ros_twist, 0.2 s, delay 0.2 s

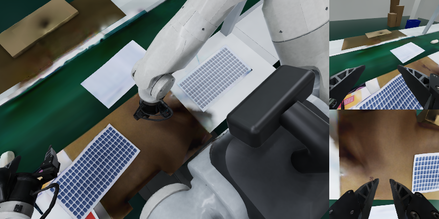R 294 57 90, 0 10 -99, -10 99 10, 29. L 357 401 245, 76 -32 -57, -39 -92 0, 82. Camera 92 163 752, 25 -22 -94, -66 -75 1

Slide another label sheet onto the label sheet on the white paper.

right_twist: {linear: {x: 0.032, y: 0.225, z: -0.067}, angular: {x: 0.14, y: 0.04, z: 0.11}}
right_gripper: {position: 0.028}
left_twist: {linear: {x: 0.000, y: 0.000, z: 0.000}, angular: {x: 0.00, y: 0.00, z: 0.00}}
left_gripper: {position: 0.082}
